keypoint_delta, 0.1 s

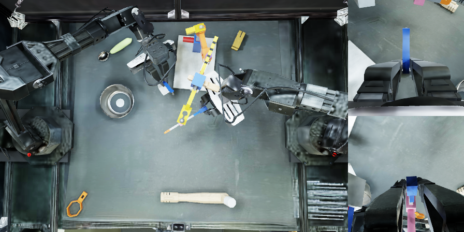R 74 710 78, -33 93 -15, 51 4 -86, 12. L -51 747 167, 36 58 -73, -82 -17 -55, 7. Camera 855, -2 100 8, 100 2 0

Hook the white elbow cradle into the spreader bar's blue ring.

R500500500506501490494500510 L510521494522458484512455475
